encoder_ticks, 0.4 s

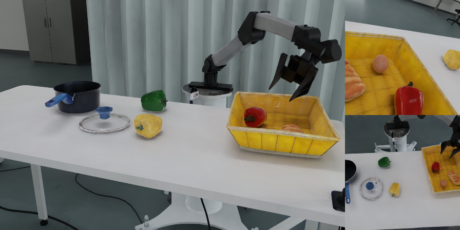R joints 52 144 134 -60 68 47, 431 316 116, 81 -47 -35, -36 -87 34, 74. Camera 1599 301 441, -90 -27 -34, -29 96 0
2640,3684,3572,1364,2823,2587,74

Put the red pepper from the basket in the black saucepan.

2654,3785,3687,1161,2860,2731,74
